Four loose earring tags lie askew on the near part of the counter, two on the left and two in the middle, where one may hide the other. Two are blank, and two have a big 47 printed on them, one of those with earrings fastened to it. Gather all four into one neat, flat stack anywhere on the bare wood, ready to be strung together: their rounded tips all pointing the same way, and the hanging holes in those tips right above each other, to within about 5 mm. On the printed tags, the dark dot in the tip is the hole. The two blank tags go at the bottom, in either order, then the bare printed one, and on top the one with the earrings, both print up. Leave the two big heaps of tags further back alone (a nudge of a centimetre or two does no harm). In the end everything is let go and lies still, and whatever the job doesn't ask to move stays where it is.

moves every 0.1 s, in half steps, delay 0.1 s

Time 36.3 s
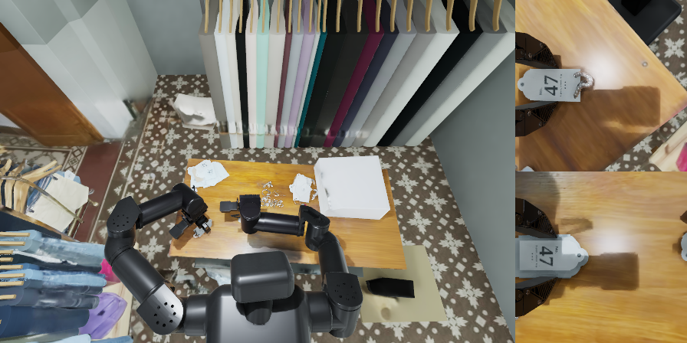C563 R495824347500600501499499600055e559747309 L438825338500600500428500569047e397711300

L498502500500500500495
R500498500 L498500500500500500505
R500494500 L498496500
R500490500 L498488500
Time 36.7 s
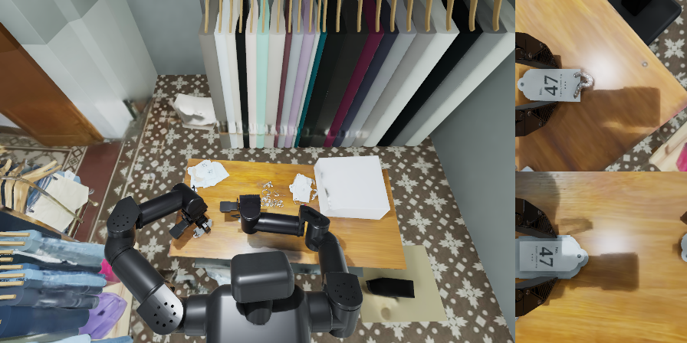C563 R495823347500600500499500600055e559747309 L438825338500600500428500569047e397711300

R500486502 L498480500
R500482502 L499472502
R500478502 L499468504
R500486502 L499476506
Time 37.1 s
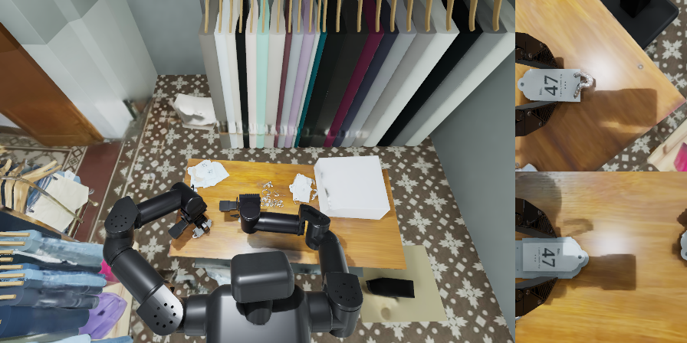C563 R495820347500600500499500600055e559745310 L438822337500600499428501569047e397710300

R503486503 L499476506
R502482501 L499472504
R502486501 L499478506
R500494502 L499490506
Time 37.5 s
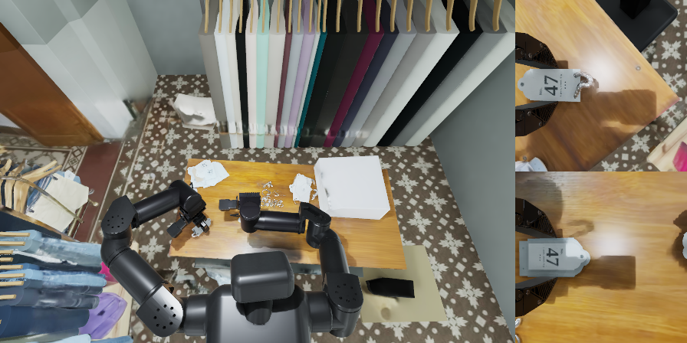C563 R495817347500600501499499600055e560744311 L438818337500600499428500569047e396708299

L501496504
L500496502
L500496502
L501496504
L500496502
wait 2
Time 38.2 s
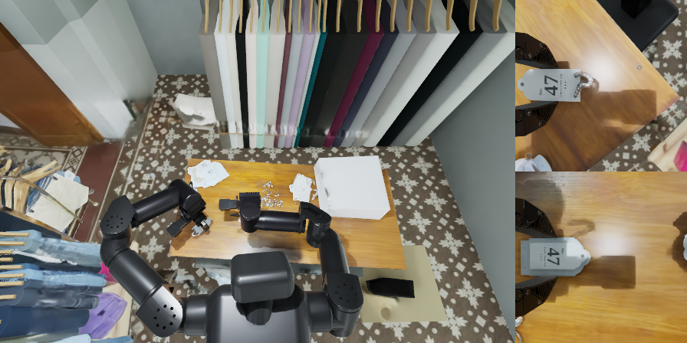C563 R495817347500600501499499600055e562744311 L438817337500600500428500569047e396707299

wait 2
R508502498e506500501
R527504494500496500500e528504498
R553506488502490500500e558508493
R574510473501486498500e585510486
R590508456500484498500e602508478
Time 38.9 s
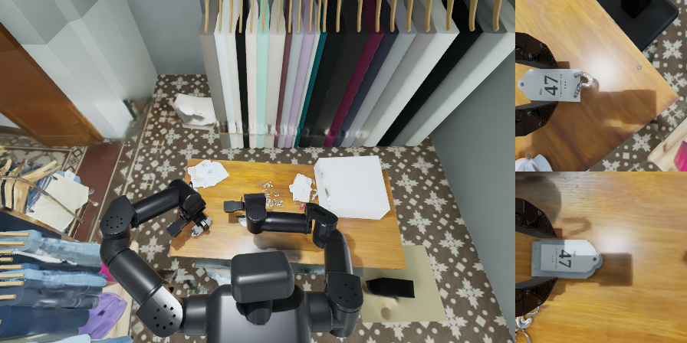C563 R506818343501600502492498600055e574744308 L438817337500600500428500569047e396707299

R598504444498482500500e615504467
R601498433498482500500e618498458
R597490424498482500500e612492451
R586486420498482500500e601486450
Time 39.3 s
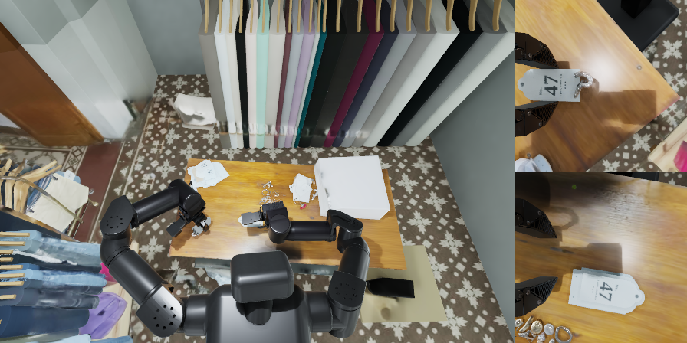C563 R524817332500600501480499598055e592744302 L438817337500600500428500569047e396707299

R571482428498486499500e583484452
R551484439498490499500e561486461
R530490460498494500500e537490475
R512496483e518496488
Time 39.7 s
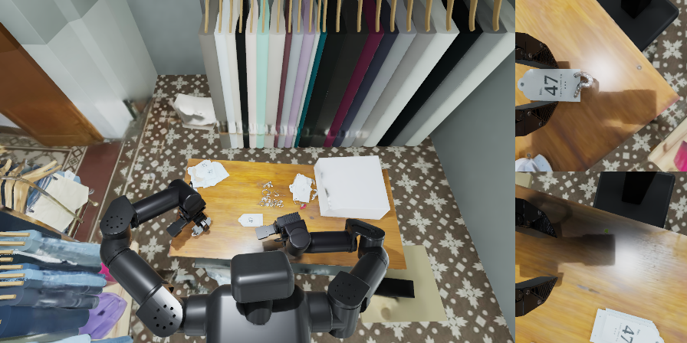C563 R535814321501600500473500596055e605741295 L438817337500600500428500569047e396707299

R503498495
hold
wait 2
L511500504500486500500
L524500505500470500500
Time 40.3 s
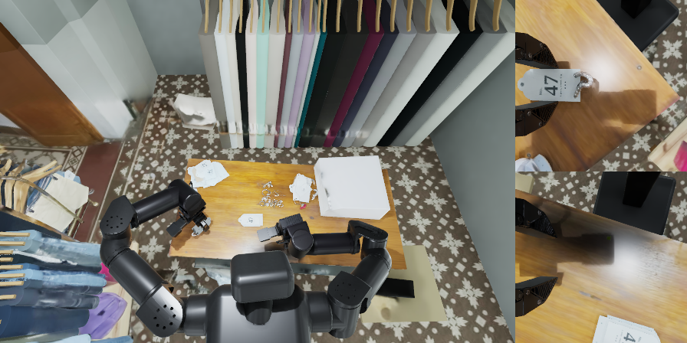C563 R536814320501600500473500596055e607741294 L440816338500600500423500563047e396708299

L520504506500476500500
L519506502500478500500
L523506503500470502500
L516506500499476502500
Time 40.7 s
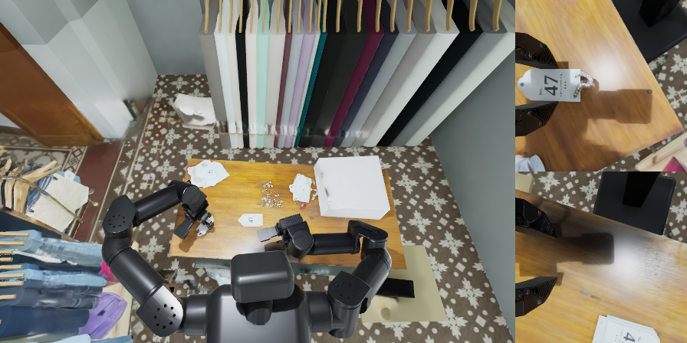C563 R535813320501600500473500596055e607741294 L444816339500600501413500549047e397708300

L518506500498476500500
L523506503500470500500
L516508500498478500500
L518508496498478500500
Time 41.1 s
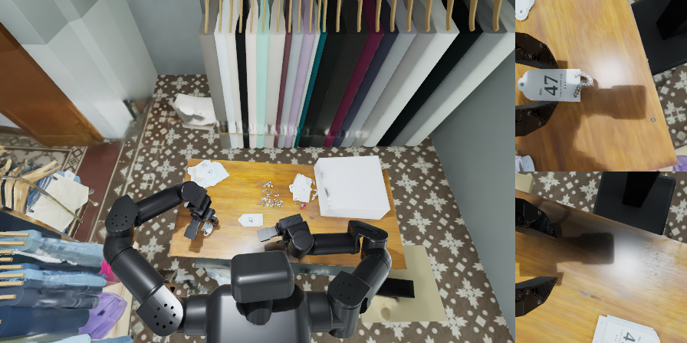C563 R535813320501600500473500596055e607741294 L448816340500600500405500532047e398710300

L525506500500470500500
L519506495498478500500
L518506496498476500500
L525506500498468500500
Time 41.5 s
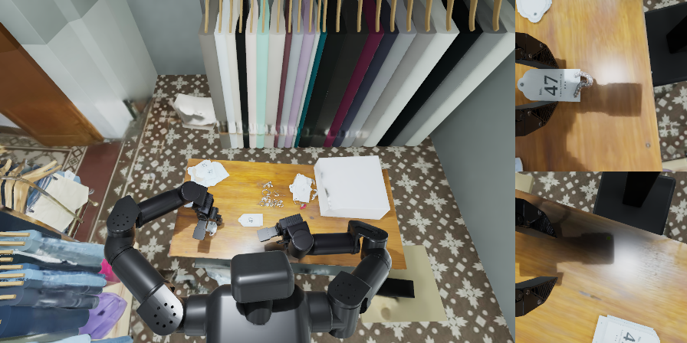C563 R535813320501600500473500596055e607741294 L452816341500600501401500513047e398711300

L519506495498478500500
L520506497500478500500
L527504500500470500500
L520504497498478500500
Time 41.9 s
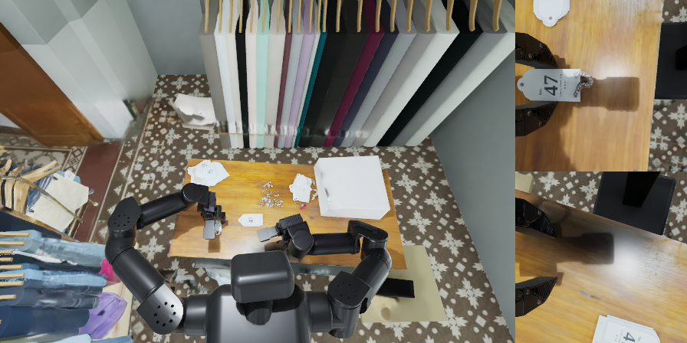C563 R535813320501600500473500596055e607741294 L457817341500600501400500492047e398712300

L522504499498478499500
L529504501500470500500
L524504498500478500500
L525504494500478498500
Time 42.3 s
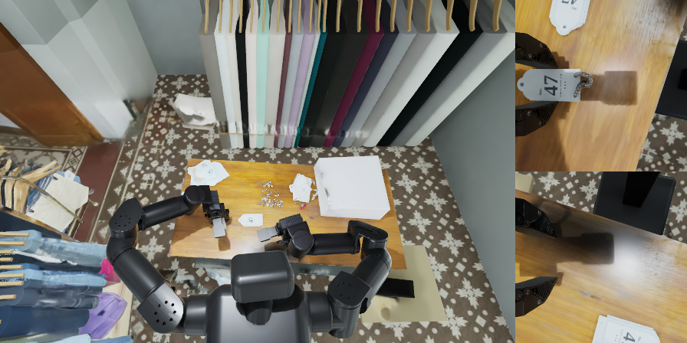C563 R535813320501600500473500596055e607741294 L461817342500600500403500475047e398714300

L527504500500470500500
L524504496498478500500
L526504498498478499500
L529504501500470500500
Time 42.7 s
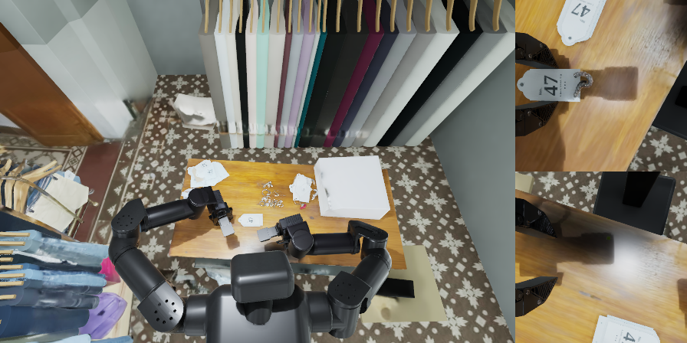C563 R535813320501600500473500596055e607741294 L465817343500600500412500453047e400716301

L524504498500478500500
L527504494498480499500
L529504499500470500500
L528504498500478500500
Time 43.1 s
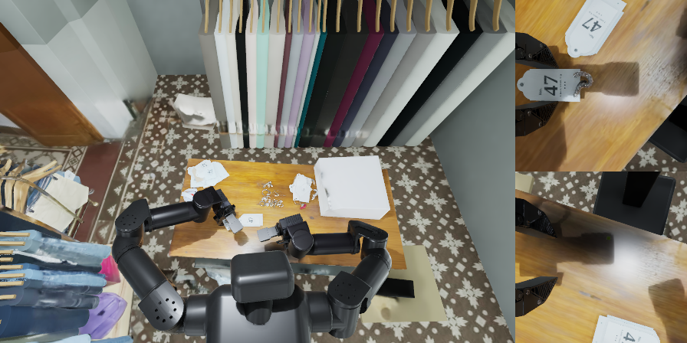C563 R535813320501600500473500596055e607741294 L469817344499600501422500438047e402718302

L530504495498480499500
L529502499500470498500
L526502498500478500500
L530504495498478500500
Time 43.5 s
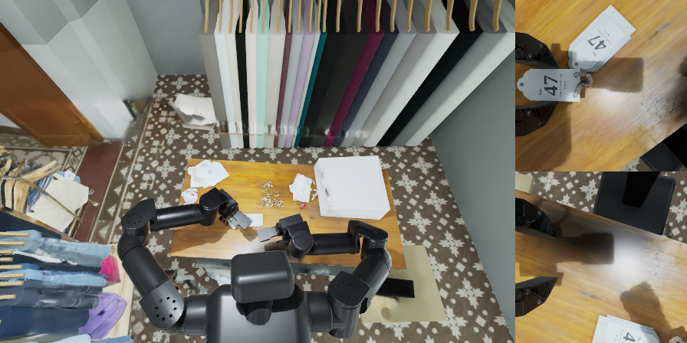C563 R535813320501600500473500596055e607741294 L474817344500600501433500425047e405721304

L531504499498470500500
L528504498500480498500
L528504498500480498500
L527504500500474500500
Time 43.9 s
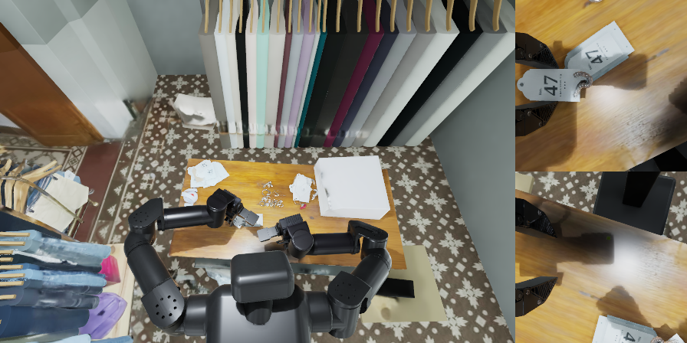C563 R535813320501600500473500596055e607741294 L478817345499600500449500414047e410724306

L531502499500478498500
L526504498500480498500
L523504501500478500500
L524504498500480500500
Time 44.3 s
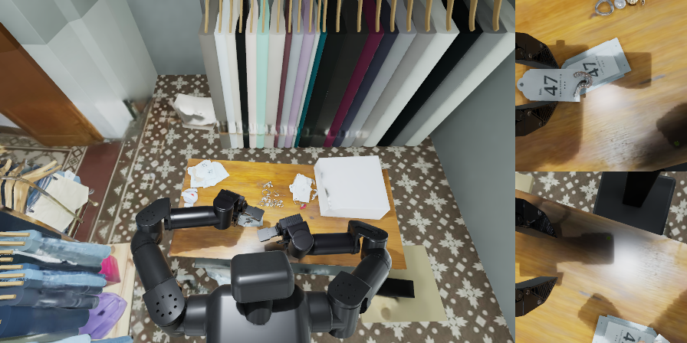C563 R535813320501600500473500596055e607741294 L483817346499600500467500406047e415728308

L522504499500484498500
L518504498500486498500
L516504500500486500500
L518504498498486500500
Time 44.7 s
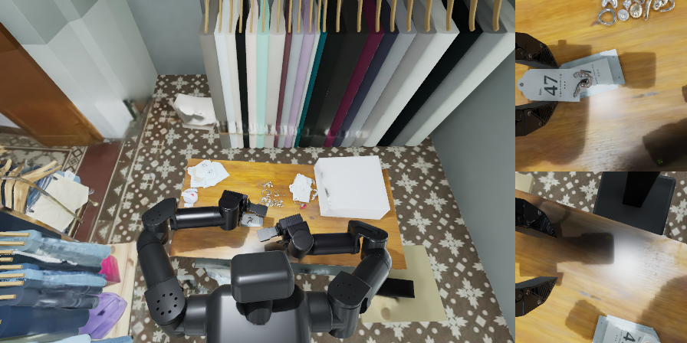C563 R535813320501600500473500596055e607741294 L485817346500600500476500403047e418730309

L516504498500488500500
L515502501500490500500
L514502499500488500500
L512502499500492500500
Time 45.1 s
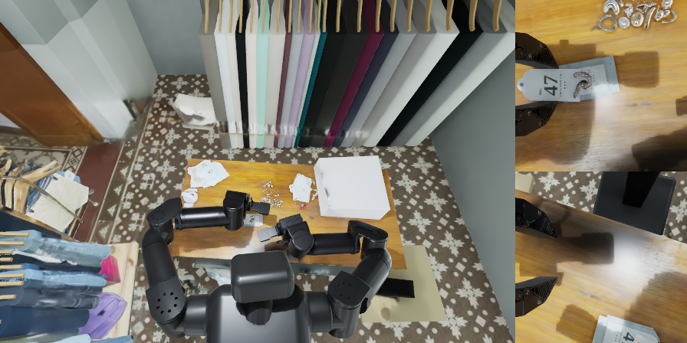C563 R535813320501600500473500596055e607741294 L487817347499600501485500401047e422732310

L512504497500494498500
L510504500500490498500
L512504499498488500500
L516504498498490500500
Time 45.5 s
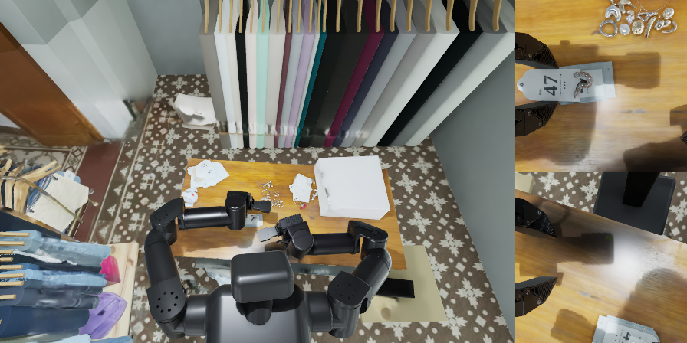C563 R535813320501600500473500596055e607741294 L489817347500600500492500400047e424734310

L516502498500490500500
L514504499500488500500
L514504497500490500500
L510504498
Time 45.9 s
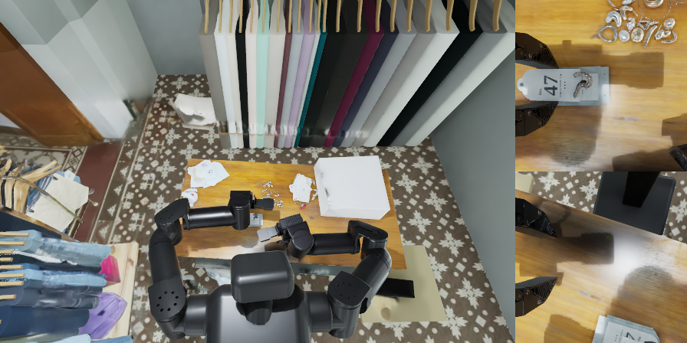C563 R535813320501600500473500596055e607741294 L491817347500600500500500400047e427735311

L505502497
hold
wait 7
L510504500
L518506500498498499500
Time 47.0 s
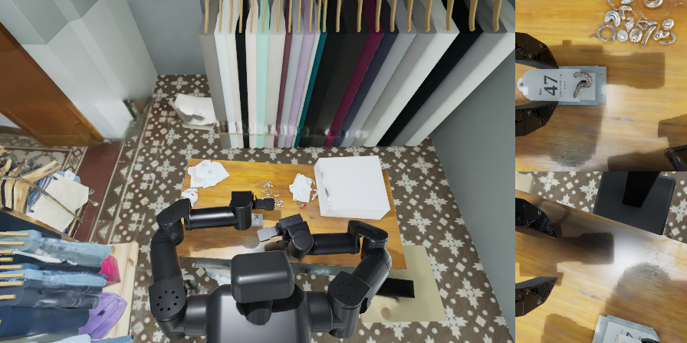C563 R535813320501600500473500596055e607741294 L492818347500600500500500400047e429736311

L520514499
L516520498
L510524498
L506524499
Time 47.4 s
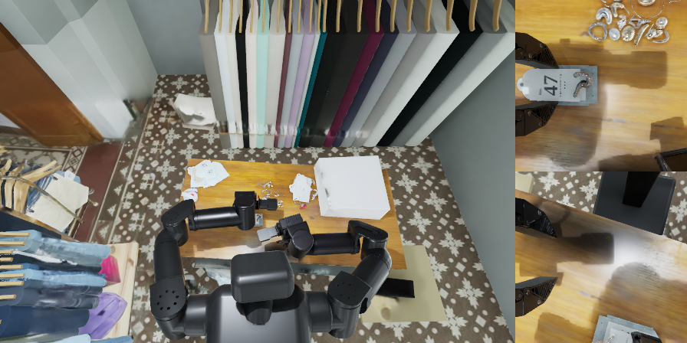C563 R535813320501600500473500596055e607741294 L496821346500600499501499400047e432738310

L502518500
L500510498
L498504500
L498502500
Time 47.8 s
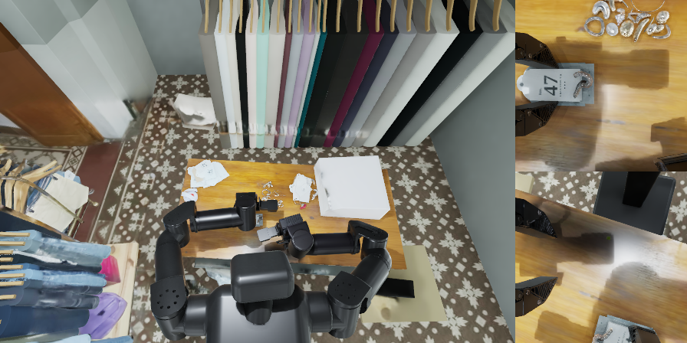C563 R535813320501600500473500596055e607741294 L496823346500600499501499400047e433740310

hold
L499502502
L499502502498500500514
L498500500498500500513
L500500500500500500510
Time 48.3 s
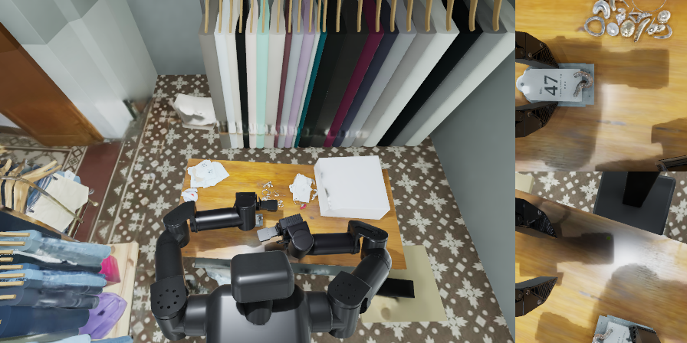C563 R535813320501600500473500596055e607741294 L496824346500600498501498400055e433740310

hold
hold
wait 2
L500488500
L500476500
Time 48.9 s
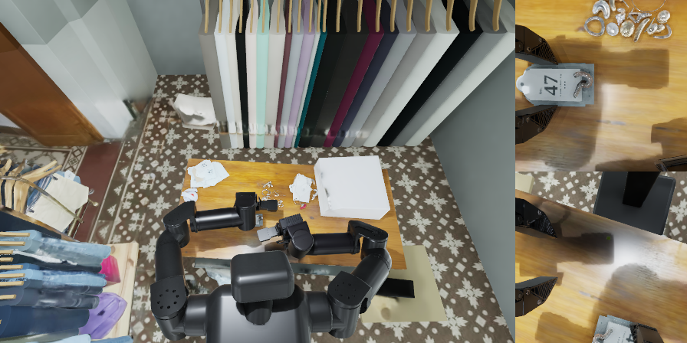C563 R535813320501600500473500596055e607741294 L496823346500600498501498400058e433739310

L500476502
L499476502
L496472501
L497474503
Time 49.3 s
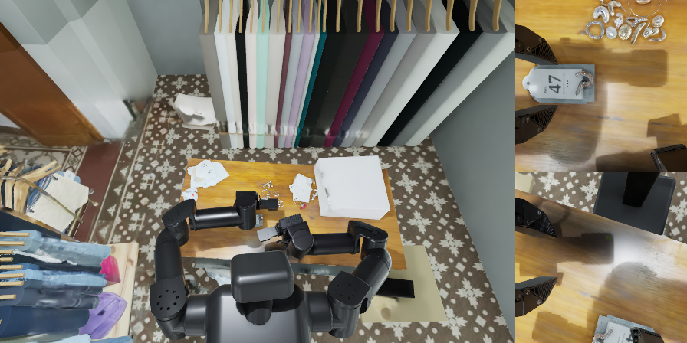C563 R535813320501600500473500596055e607741294 L496818346500600498501498400058e432737311

L497474505
L497472503
L499474502
L499486502
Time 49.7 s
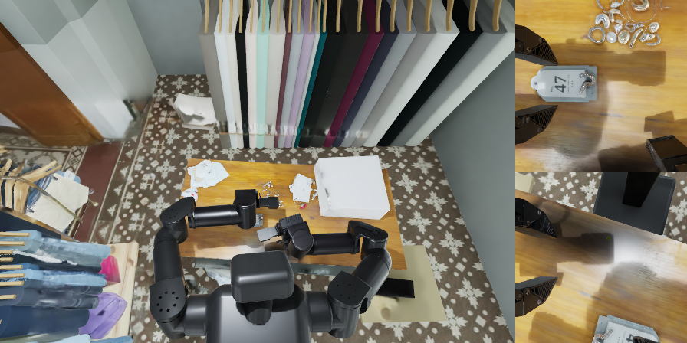C563 R535813320501600500473500596055e607741294 L496813346500600498501498400058e432734312

L499496502
hold
hold
hold
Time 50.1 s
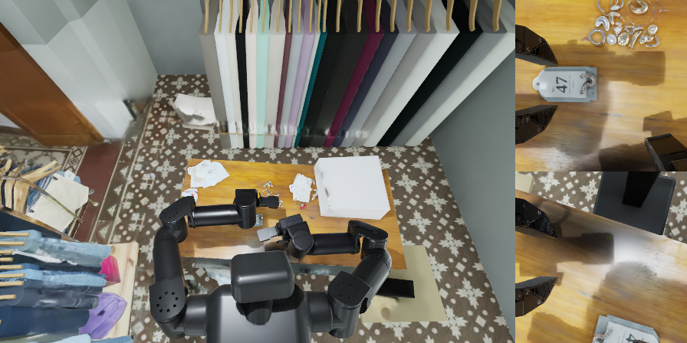C563 R535813320501600500473500596055e607741294 L496813346500600499500499400058e432734313

hold
hold
hold
hold
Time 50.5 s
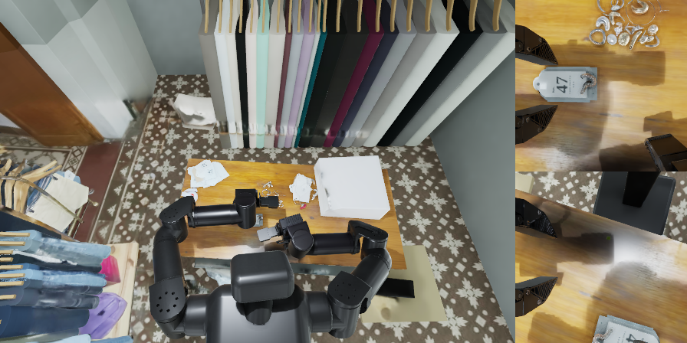C563 R535813320501600500473500596055e607741294 L496813346500600499501499400058e432733313

hold
hold
hold
hold
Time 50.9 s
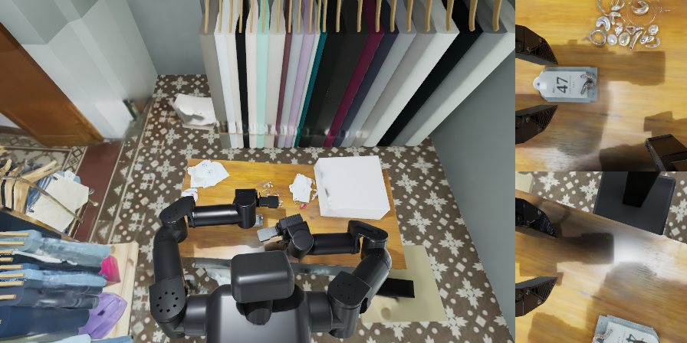C563 R535813320501600500473500596055e607741294 L496813346500600499501499400058e432733313

hold
hold
hold
hold
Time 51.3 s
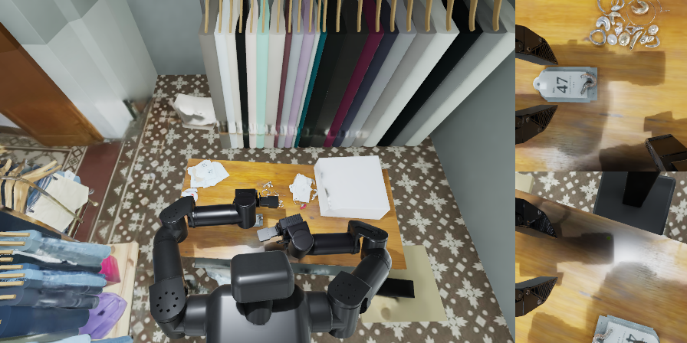C563 R535813320501600500473500596055e607741294 L496813346500600499501499400058e432733313

done
